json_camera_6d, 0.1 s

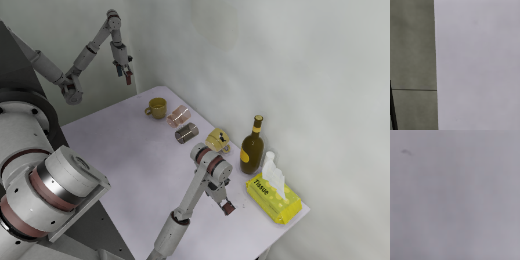R 75 234 899, 20 58 79, 61 56 -56, 78. L -340 -241 1368, -2 70 71, 62 56 -54, 78. Camera 908, 0 -72 -69
{"right": {"position": [0.075, 0.234, 0.899], "rotation": [0.766, -0.597, 0.237, 0.609, 0.557, -0.564], "gripper": 0.078}, "left": {"position": [-0.340, -0.241, 1.368], "rotation": [0.784, -0.431, 0.446, 0.620, 0.565, -0.545], "gripper": 0.078}}

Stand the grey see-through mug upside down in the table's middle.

{"right": {"position": [0.053, 0.193, 0.929], "rotation": [0.752, -0.638, 0.165, 0.611, 0.581, -0.539], "gripper": 0.078}, "left": {"position": [-0.340, -0.241, 1.368], "rotation": [0.784, -0.431, 0.447, 0.620, 0.566, -0.543], "gripper": 0.078}}
